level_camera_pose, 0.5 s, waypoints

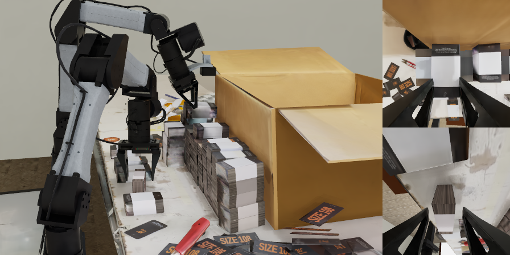R -133 463 1249, 0 99 -15, 100 1 2, 63. L 3 319 1471, 39 92 8, 19 0 -98, 46. Camera 508, 0 26 97, 100 0 0
R467616562500599485600501502063 L501580618539592508519500402046

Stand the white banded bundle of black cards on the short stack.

R467616563500599486600500503062 L501577618541591509520501402029
